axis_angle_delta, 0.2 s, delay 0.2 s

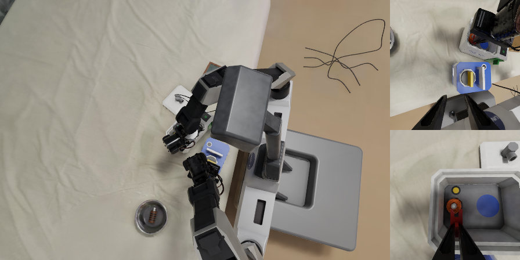R 308 -20 86, 13 -4 -99, -43 -90 -2, 4. L 182 115 189, -1 -26 -97, -17 -95 25, 29. Camera 207 206 1051, 7 -28 -96, -97 -26 0

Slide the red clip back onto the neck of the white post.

right position: 0.0 0.5 -1.4; rotation: -0.80 -0.53 0.28 1.1; gripper: 0.0
left position: 0.0 0.0 0.0; rotation: -0.48 0.83 -0.27 0.1; gripper: 2.8
